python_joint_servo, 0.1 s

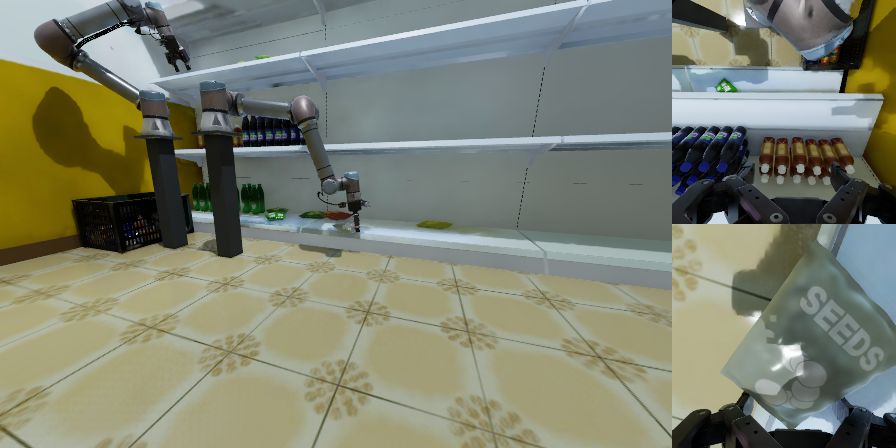R joints 15 7 62 -167 -89 -3, 308 -843 -958, 4 -13 -99, 95 32 0, 87. L joints 50 -146 113 -78 -72 -36, 262 271 -36, 47 1 -88, 0 100 1, 87. Camera -991 -1208 -608, 91 35 -23, 36 -93 0
right.servo_j([0.258, 0.128, 1.089, -2.913, -1.559, -0.051])
right.gripper.move(0.087)
left.servo_j([0.873, -2.548, 1.975, -1.364, -1.260, -0.627])
left.gripper.move(0.087)

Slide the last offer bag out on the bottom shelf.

right.servo_j([0.258, 0.109, 1.150, -2.954, -1.571, 0.044])
left.gripper.move(0.088)
